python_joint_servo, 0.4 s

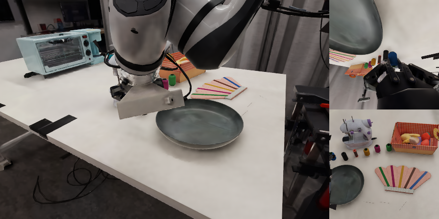R joints 33 42 -16 -107 -59 146 121, 662 107 84, 41 -52 -75, 76 65 -4, 29. Camera 390 518 320, 36 -80 -49, -92 -39 -3
arm.servo_j([0.574, 0.734, -0.287, -1.861, -1.034, 2.546, 2.119])
arm.gripper.move(0.029)

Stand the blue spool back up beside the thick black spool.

arm.servo_j([0.608, 0.879, -0.328, -1.745, -1.105, 2.579, 2.230])
arm.gripper.move(0.000)
